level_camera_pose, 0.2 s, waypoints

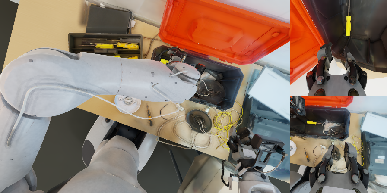R 338 492 -170, 13 69 71, 98 1 -19, 28. L 107 617 106, 4 90 43, -37 41 -83, 33. Camera 770, -1 100 -10, 100 1 0
R585623207513569571598501481028 L527654276504590543463541417033

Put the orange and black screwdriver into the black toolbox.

R577628207509573568599501485028 L523650276506591541457539418034
